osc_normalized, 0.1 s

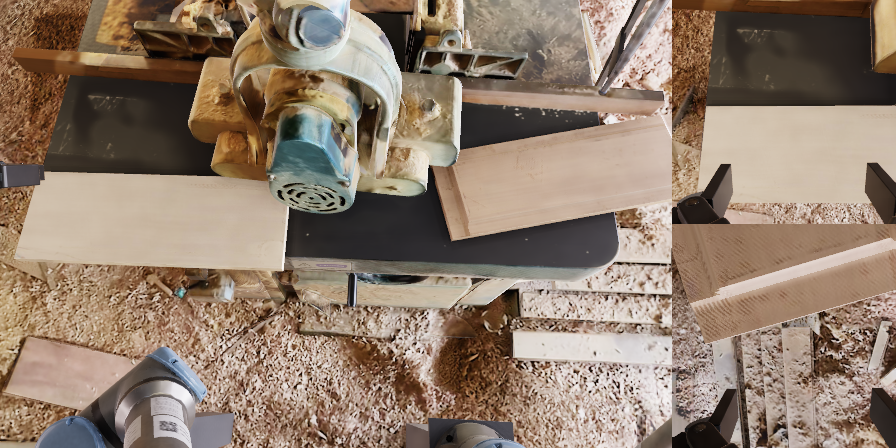R 598 -830 46, 0 11 -99, 100 -4 -1, 88. L 379 391 297, 49 0 -87, 1 -100 0, 87. Camera 103 -94 878, 35 4 -94, 5 -100 -3

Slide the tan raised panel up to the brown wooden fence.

[0.000, 0.000, 0.000, 0.000, 0.000, 0.000, -1.00, 0.012, -0.076, -0.010, 0.000, 0.000, -0.030, -1.00]
